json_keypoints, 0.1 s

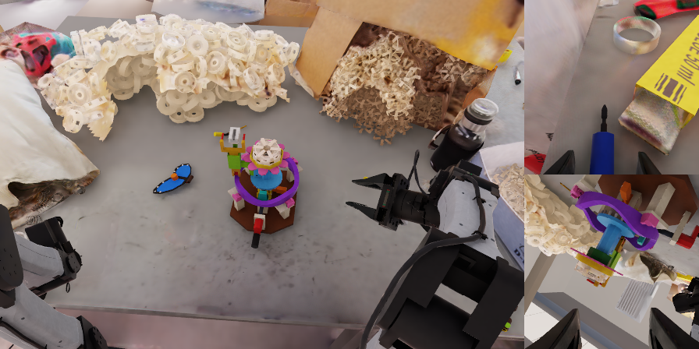R 354 -244 193, 44 80 -41, -85 22 -48, 45. L 143 496 15, -13 85 -51, 99 15 0, 39. Camera -48 -95 761, 60 7 -80, 12 -99 0
{"right": {"points": [301.7, -339.3, 242.3, 382.0, -250.7, 208.1, 327.0, -236.5, 177.0]}, "left": {"points": [158.1, 393.6, 75.3, 171.9, 500.3, 14.5, 113.7, 491.7, 14.7]}}

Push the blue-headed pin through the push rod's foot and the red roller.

{"right": {"points": [301.8, -339.2, 242.3, 382.0, -250.6, 208.3, 327.0, -236.5, 177.0]}, "left": {"points": [158.5, 393.6, 75.3, 167.4, 499.6, 14.5, 118.4, 492.3, 14.7]}}
